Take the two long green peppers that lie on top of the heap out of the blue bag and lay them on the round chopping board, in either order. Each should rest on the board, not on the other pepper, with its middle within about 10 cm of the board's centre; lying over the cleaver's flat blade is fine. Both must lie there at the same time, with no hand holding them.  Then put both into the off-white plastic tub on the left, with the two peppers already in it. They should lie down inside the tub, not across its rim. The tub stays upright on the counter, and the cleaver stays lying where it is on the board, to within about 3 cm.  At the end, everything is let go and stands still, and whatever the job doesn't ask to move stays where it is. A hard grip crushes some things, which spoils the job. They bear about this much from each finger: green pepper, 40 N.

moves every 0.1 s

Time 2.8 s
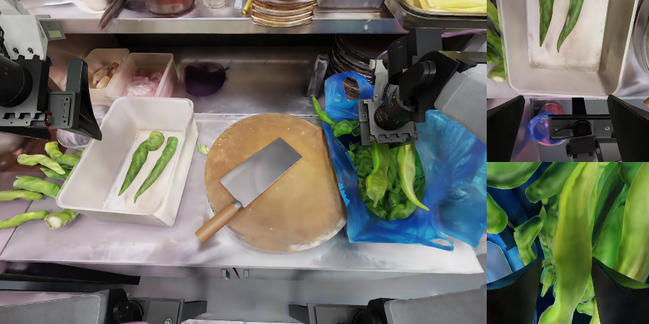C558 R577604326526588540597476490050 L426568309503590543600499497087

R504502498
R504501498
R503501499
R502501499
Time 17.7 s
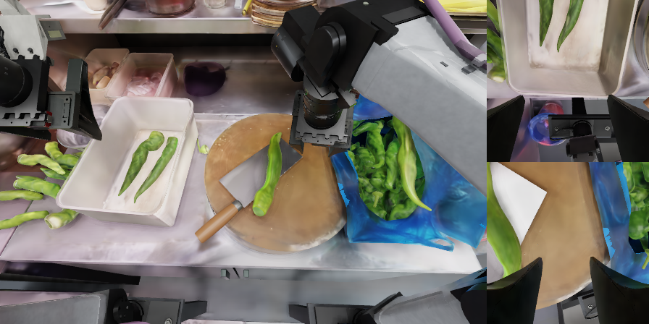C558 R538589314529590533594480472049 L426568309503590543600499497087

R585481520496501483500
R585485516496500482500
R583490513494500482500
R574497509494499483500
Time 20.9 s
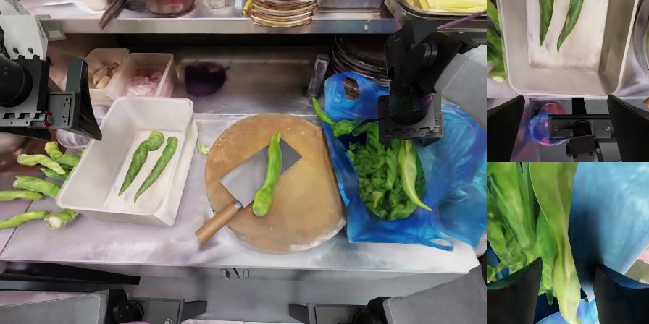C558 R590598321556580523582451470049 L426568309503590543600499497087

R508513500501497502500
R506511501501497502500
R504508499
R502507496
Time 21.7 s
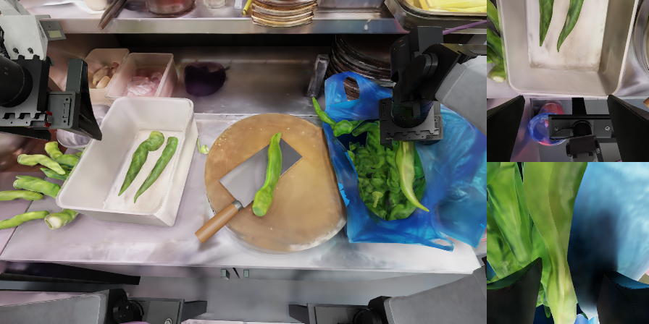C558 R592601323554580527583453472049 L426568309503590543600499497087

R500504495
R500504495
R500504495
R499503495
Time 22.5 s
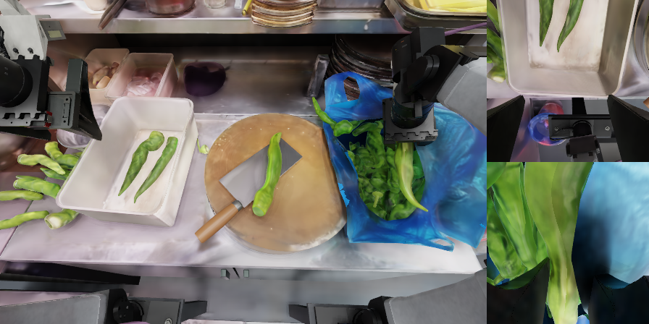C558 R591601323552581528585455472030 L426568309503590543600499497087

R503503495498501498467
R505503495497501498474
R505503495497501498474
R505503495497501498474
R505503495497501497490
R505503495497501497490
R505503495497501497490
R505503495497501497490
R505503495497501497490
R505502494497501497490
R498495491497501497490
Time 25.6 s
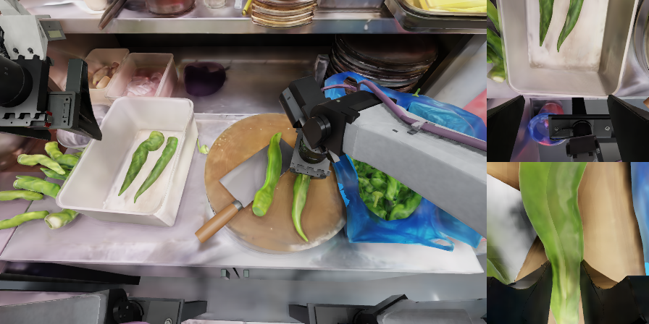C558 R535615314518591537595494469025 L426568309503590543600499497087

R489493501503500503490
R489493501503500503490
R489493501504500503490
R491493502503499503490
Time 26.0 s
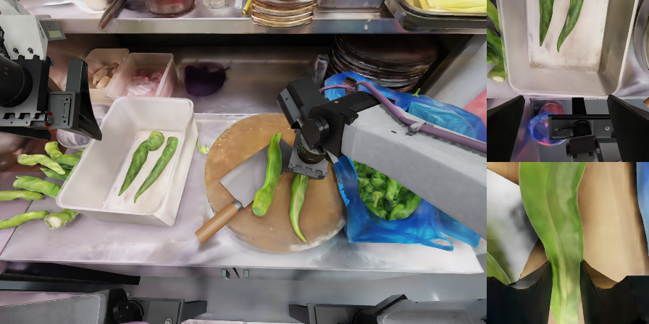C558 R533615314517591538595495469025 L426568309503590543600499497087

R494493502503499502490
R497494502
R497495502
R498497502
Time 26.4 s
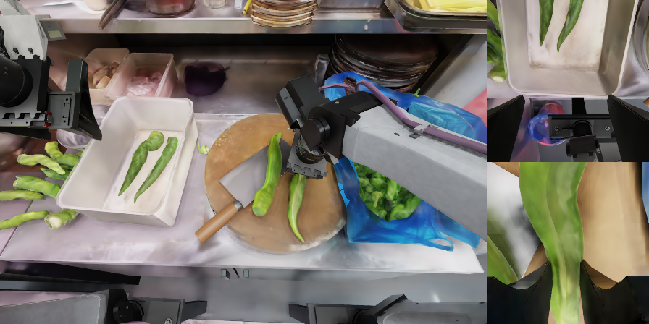C558 R532614314516590540595497469025 L426568309503590543600499497087

R499498502
R500498502
R500498501
R500498501
R500498501
R500499501
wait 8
R500499501500500500526 L500500500500500500469
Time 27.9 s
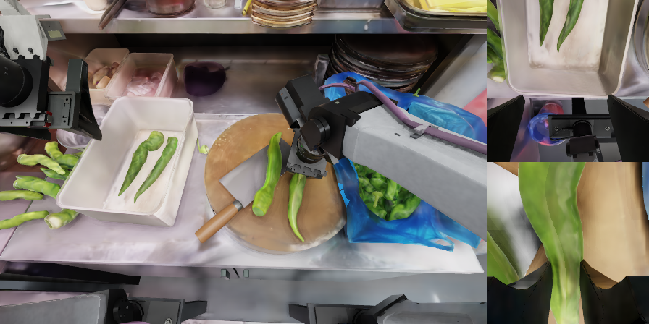C558 R532614314516590540595497469025 L426568309503590543600499497087

R500499501500500500526 L500500500500500500469
R500499501500500500521 L500500500500500500483
hold
hold
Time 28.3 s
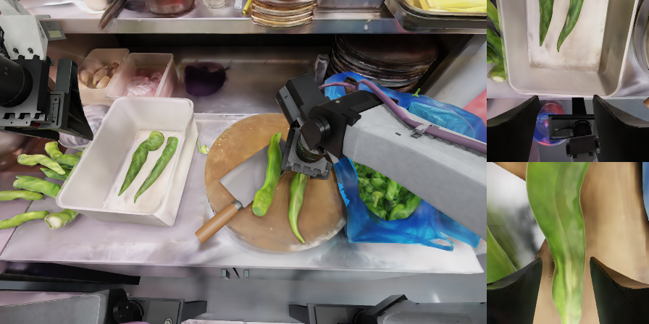C558 R532613314516590541595497469050 L426568309503590543600499497056

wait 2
R500490498 L512504500
R499479496 L524507501501501500500
R501458492 L548514500501502500500
R503443488 L563517497502502500500
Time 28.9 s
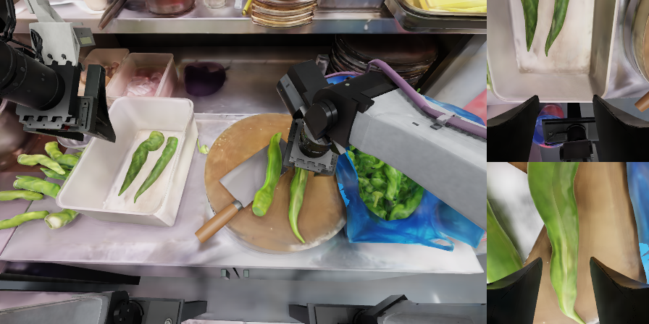C558 R533604312517591538595495470050 L438571311506590543600498490056

R519438486503498501500 L573519496503500500500
R534441485505495501500 L574521496503497500500
R554456482503492500500 L574523497503495500500
R566468482502490499500 L573524499503495501500
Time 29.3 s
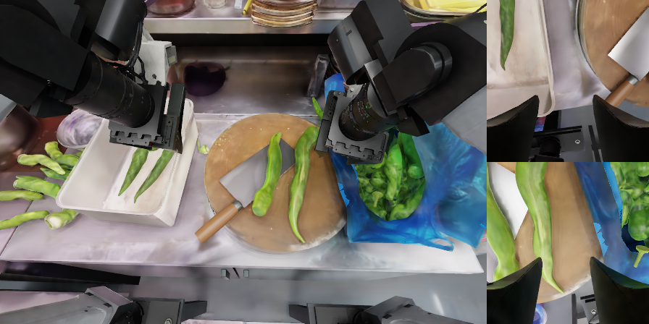C558 R545584307515588545595499470050 L466578309511588546598497481056

R568477480500487498500 L572528501502494501500
R564481479498484498500 L572533502501495502500
R553486482498483499500 L571535501501495502500
R543488487499483499500 L570534501502496502500
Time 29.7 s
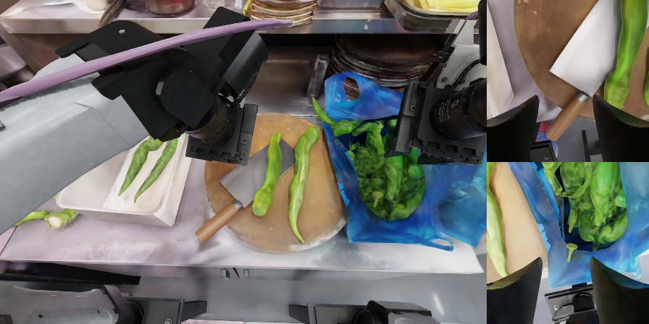C558 R567577301515587547596498473050 L490587308512588546598498479056

R528492491498484500500 L562528502504496501500
R519494493499486501500 L555520503505496500500
R509499497499489502500 L540510504505496499500
R502503499498492502500 L530505506505496499500
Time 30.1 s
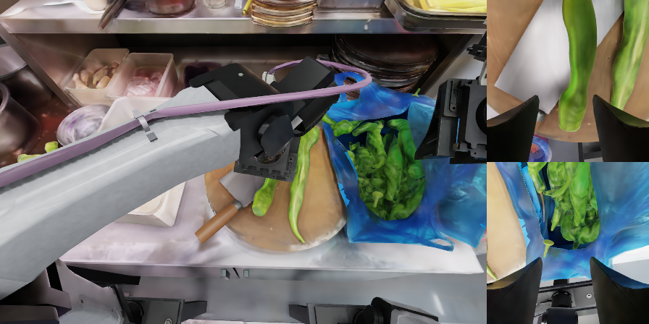C558 R576573298512586549599496483050 L510598307510588546598500478056

R498505500498494502500 L517500507505496499500
R498505501498496502500 L510497507505497499500
R499505501498497503500 L505495506504498499500
R499505501498498503500 L504495506503498499500
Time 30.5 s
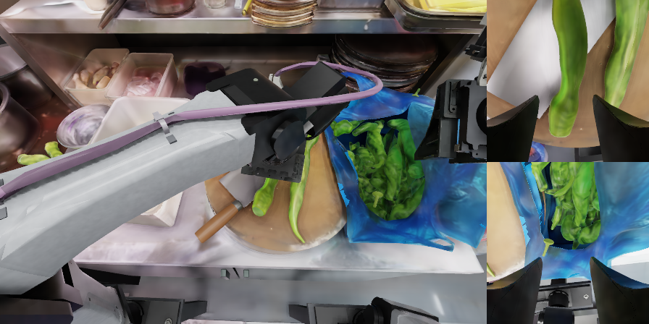C558 R576573298509587549599497487050 L512598307510588547598500480056

R499505501498499502500 L504496505503498500500
R499504501 L504496505503499500500
R500504501 L503498504
R500503500 L501500502
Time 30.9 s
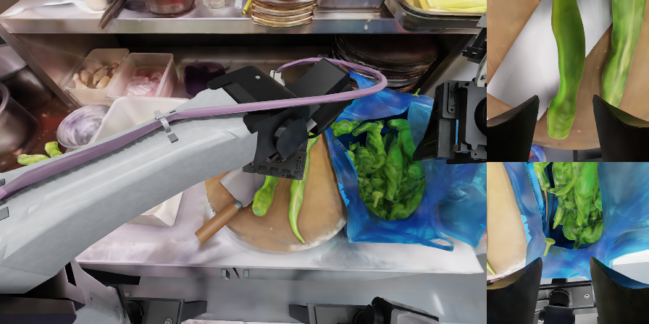C558 R575574298508587548599498488050 L513597308509587549598500481056

hold
hold
hold
L503507504500500499500
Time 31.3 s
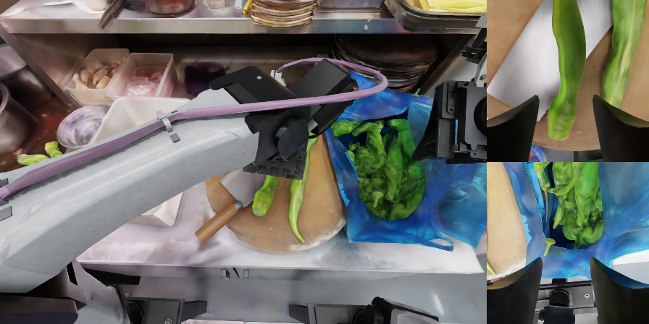C558 R575574298508587548599498488050 L513597309510586550598500481056

L505514509
L504524512499498500500
L501534513498498502500
L497537512497498504500
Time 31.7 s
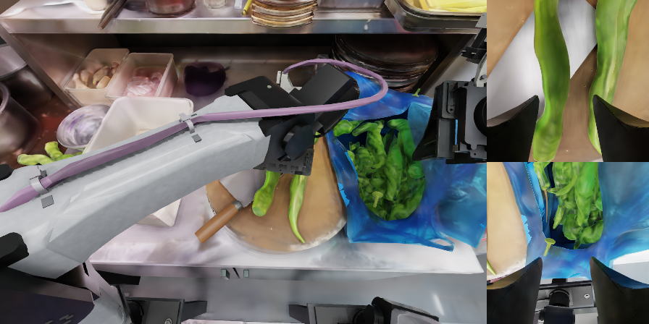C558 R575574298508587548599498488050 L519602313513584553598497481056

L492536511496498505500
L491530509497499504500
L491526507497500503500
L490520503497500503500
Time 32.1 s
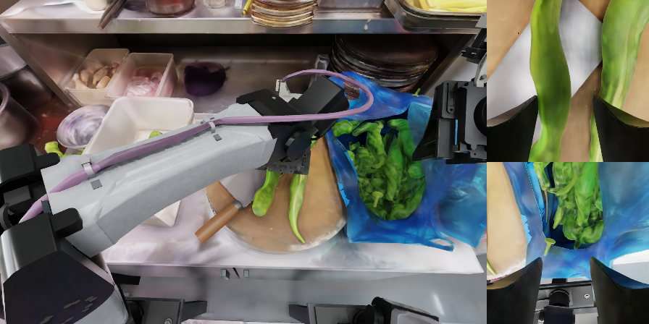C558 R575574298508587548599498488050 L519608317511584553599497484056

L490516499496501504500
L490513498496501504500
L490512498497501503500
L490511498497501503500
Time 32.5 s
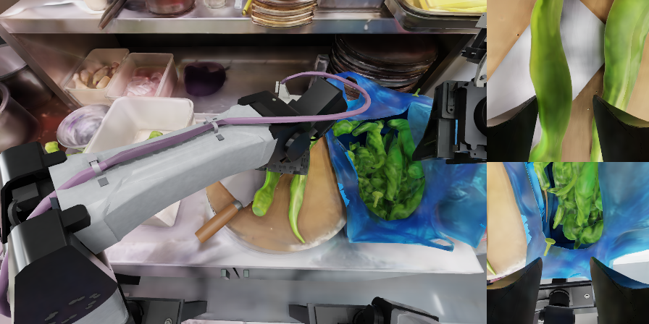C558 R575574298508587548599498488050 L519610317511585552599498484056

L490511497497501503500
L493507498497501502500
L496504497
L498502498
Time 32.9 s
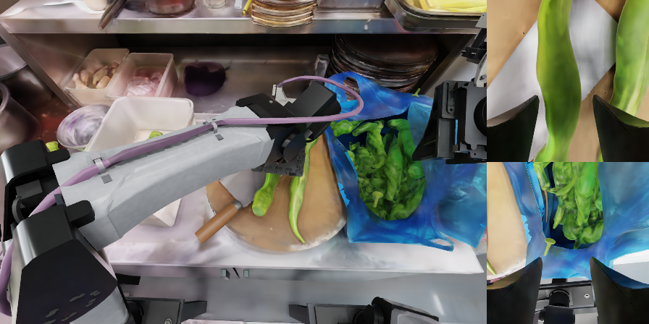C558 R575574298508587548599498488050 L517612317509586551599499483056

L499502497
L499500498
hold
hold
L500499499500500500460
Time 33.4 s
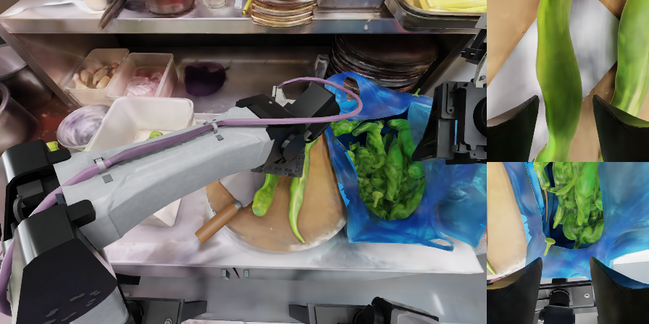C558 R575574298508587548599498488050 L517612317509586550599499483056

L500499499500500500460
L500499499500500500461
L501498500500500500475
L500498500501500500476
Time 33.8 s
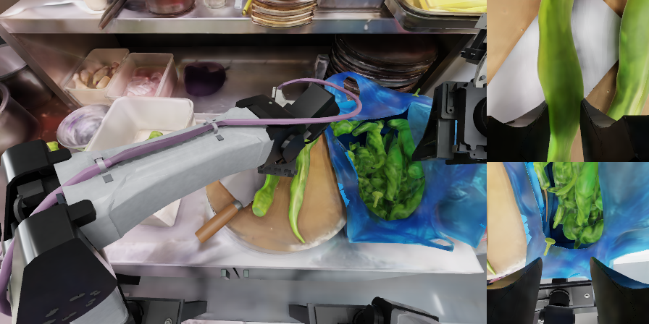C558 R575574298508587548599498488050 L517612317509586550599500483025

L501498501501500500476
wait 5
L497487500
L494476500
L482454502
L471437505502500497490
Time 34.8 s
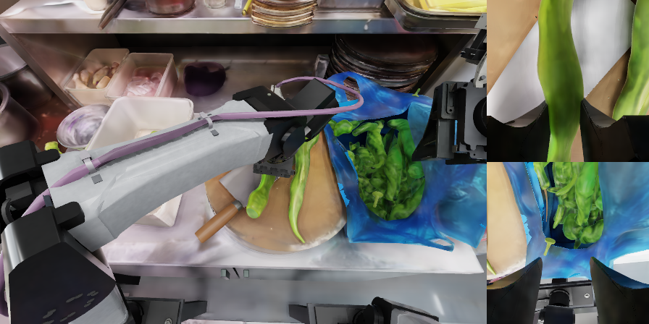C558 R575574298508587548599498488050 L511608314504589546598505483025

L452437514504498491490
L440446520505498486490
L427468518503499487490
L424489514499501490490
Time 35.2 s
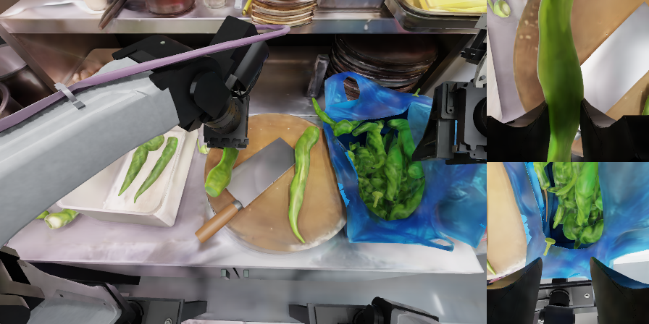C558 R575574298508587548599498488050 L489593322510586551599494491025

L427501511497503492490
L429502511497504491490
L432500510499505490490
L434499510501506489490
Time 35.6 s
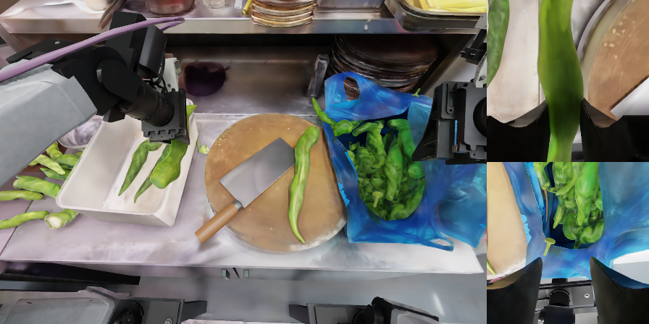C558 R575574298508587548599498488050 L463594326511587548599488498025

L446501506502508491490
L456502505502509492490
L472501503503509493490
L481501503503508494490
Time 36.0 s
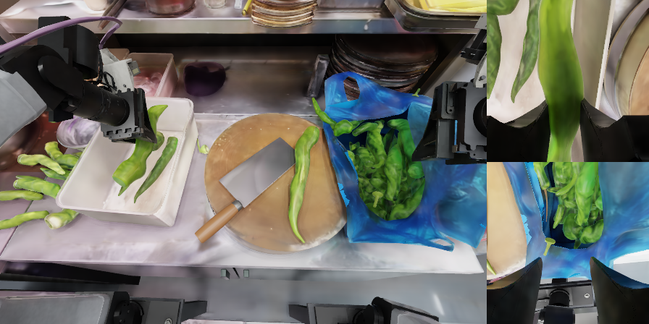C558 R575574298508587548599498488050 L442596328517586547598481498025

L494501502502507495490
L501501502502506496490
L504501502501505497490
L504501502501503497490
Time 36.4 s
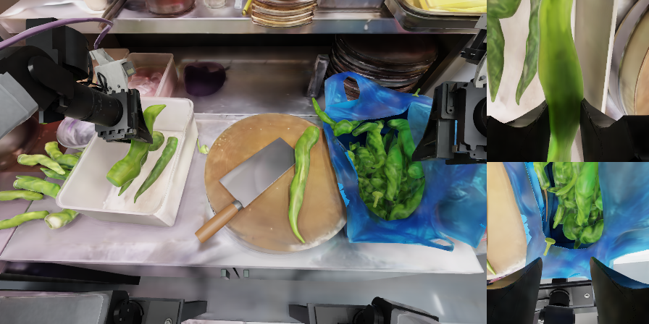C558 R575574298508587548599498488050 L441596328521586548598480494025

L503501502501502498490
L503501502501502497490
L502501502
L502501501
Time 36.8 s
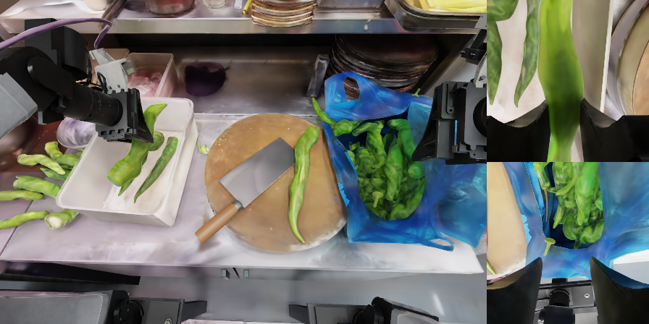C558 R575574298508587548599498488050 L441595329523585548597478492025

L501502501
hold
hold
hold
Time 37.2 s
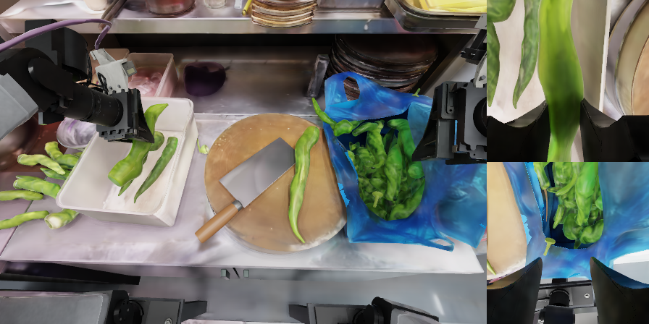C558 R575574298508587548599498488050 L442596329524584548597477491025

hold
L500512500
L502524500499499501490
L503541497
L505550496
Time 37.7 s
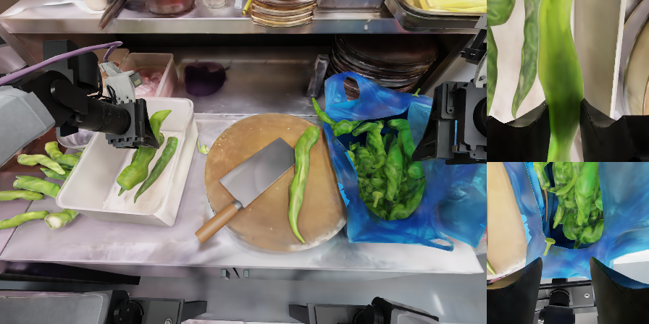C558 R575574298508587548599498488050 L442603330524584549597478491025

L505556494497498501490
L506557494497498501490
L506552495496497501490
L505547494496497502490
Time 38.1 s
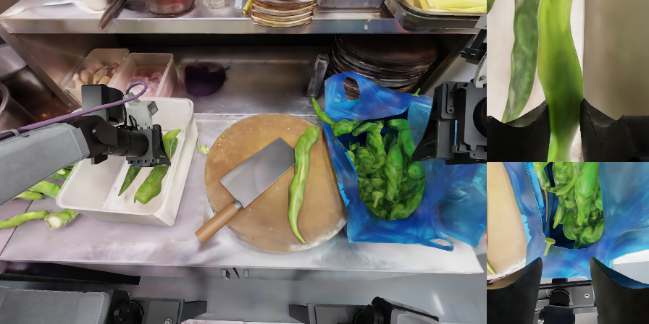C558 R575574298508587548599498488050 L443624329524584549597478491025

L504535496497497502490
L502527497498497501490
L501521498499498501490
L502519498
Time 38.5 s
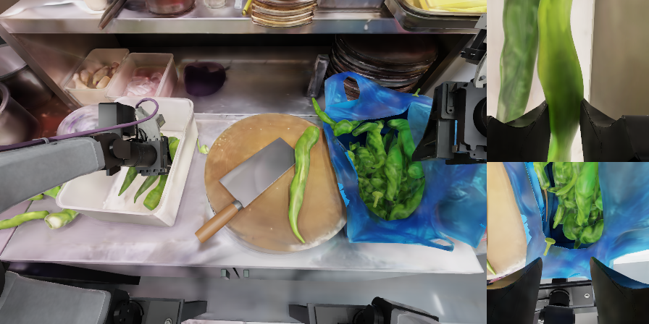C558 R575574298508587548599498488050 L444633329523584548597478492025

L502513498498498501490
L501507498498498501490
L501503499
L501502499
L501502499
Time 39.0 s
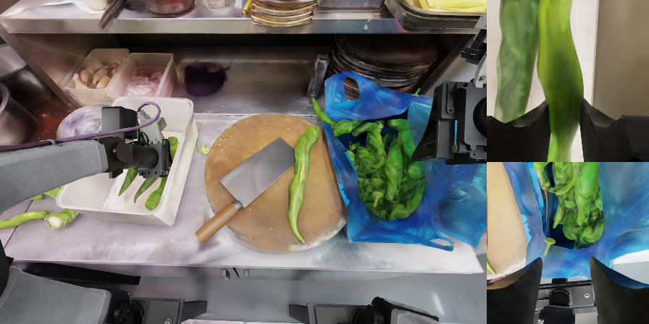C558 R575574298508587548599498488050 L444635328523585548597478492025

L501502499
L501502499
hold
hold
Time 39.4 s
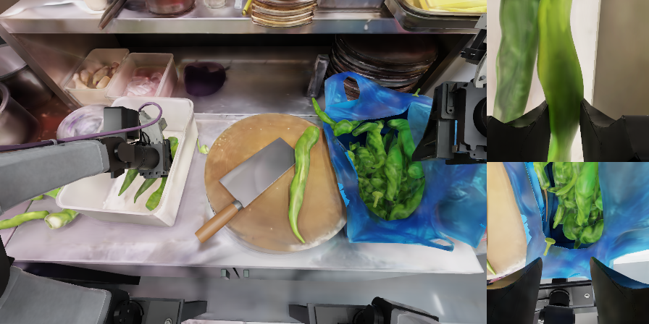C558 R575574298508587548599498488050 L444636328522585548597479493025

hold
L501500499500500500522
L501500500500500500522
L501500500500500500518
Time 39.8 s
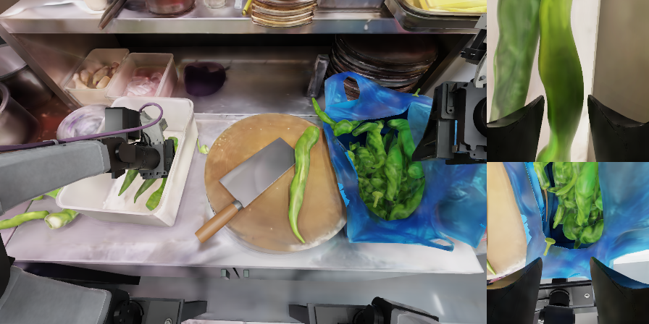C558 R575574298508587548599498488050 L444636328522585547597479494045

hold
hold
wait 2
L498487500
L497475499
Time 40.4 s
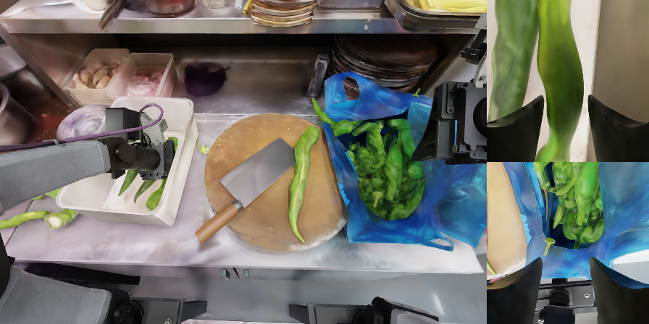C558 R575574298508587548599498488050 L444636326522587544597478495046

L495447502
L493419510506500500500
L492398517511501500500
L490393516512501501500
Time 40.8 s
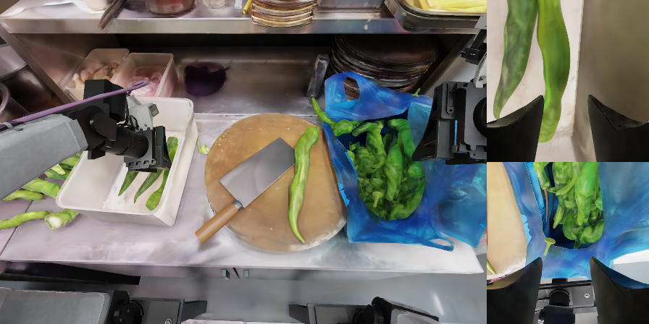C558 R575574298508587548599498488050 L443616324522589540598478497046

L505402508511502501500
L519410502510503502500
L545438494510505503500
L565461489510505505500
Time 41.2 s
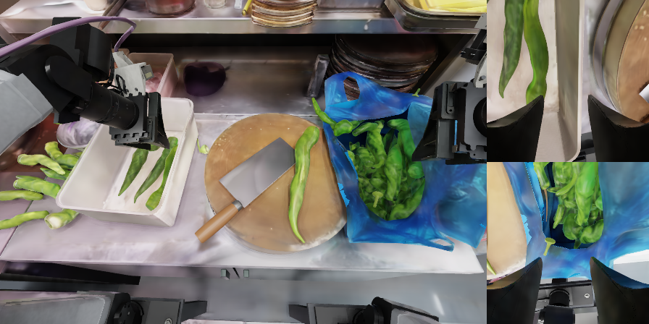C558 R575574298508587548599498488050 L453594323522587543597481488046

L575480482507504505500
L574487482506501505500
L571489484506498505500
L572489486506497505500
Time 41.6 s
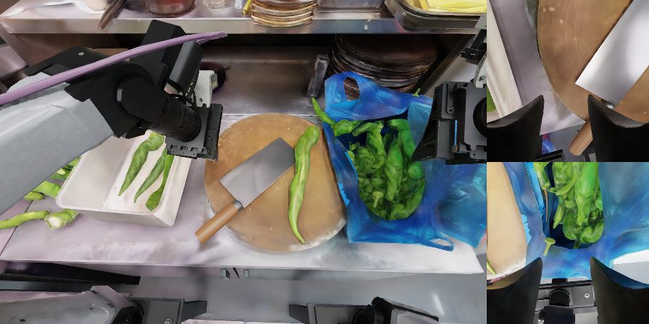C558 R575574298508587548599498488050 L482593314522588543596487475046

L573492490506497505500
L573496490506497505500
L571501493506497505500
L571503495506497504500
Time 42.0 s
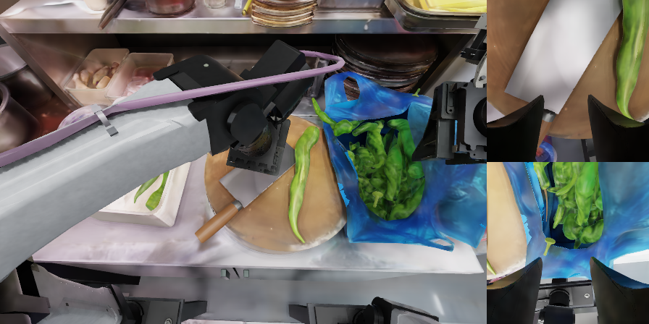C558 R575574298508587548599498488050 L509596308518588543595495470046

L561506499505497503500
L553506502505497502500
L537503505505497501500
L528499506505497500500
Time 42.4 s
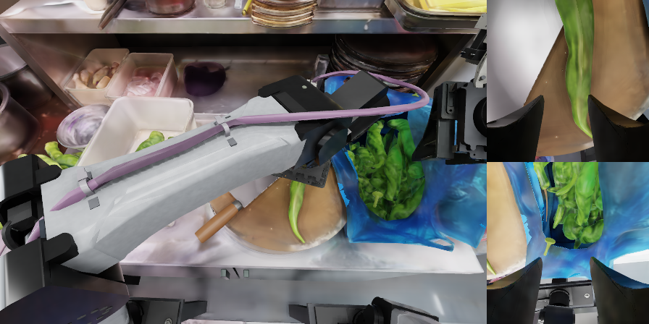C558 R575574298508587548599498488050 L527601306515588545595500468046

L514495506504497500500
L506492506504498499500
L501491505503498499500
L500491505503498499500
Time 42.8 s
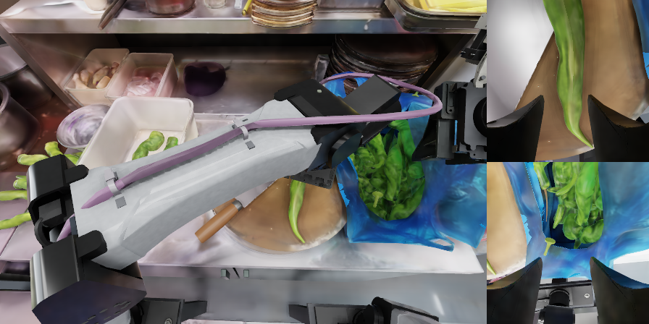C558 R575574298508587548599498488050 L529602306514588546595501469046

L501491505503499499500
L501491505
L501492504
L500495502
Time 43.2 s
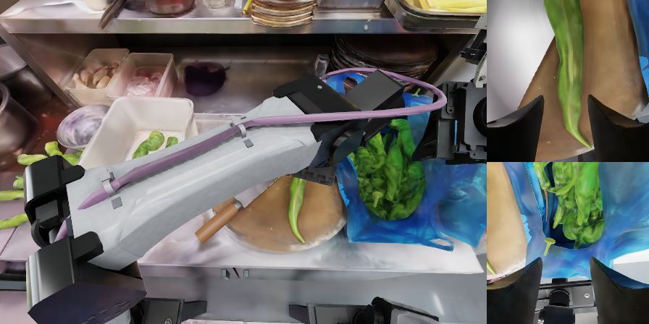C558 R575574298508587548599498488050 L530600307515587548595500470046

L499498501
hold
hold
L503511504
L507522509500499500500
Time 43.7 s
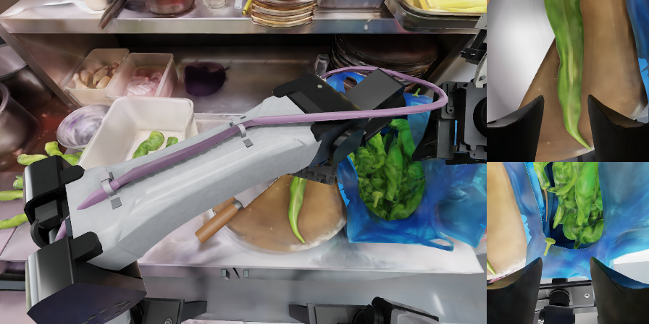C558 R575574298508587548599498488050 L531600308516586549595499470046

L508533513
L504544513497499503500
L500544512497500504500
L497538512497500503500
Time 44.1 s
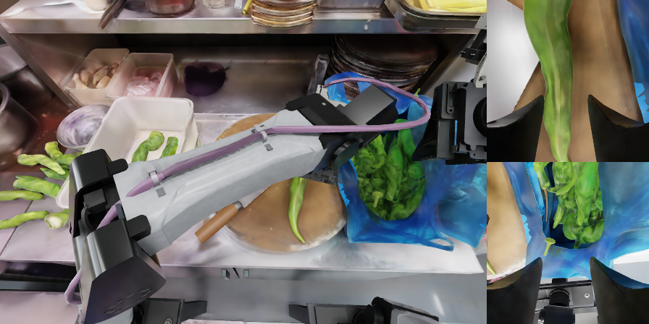C558 R575574298508587548599498488050 L535609312517585550596498471046

L495526507497500503500
L494518503497501503500
L495514500497501503500
L495513500497502502500
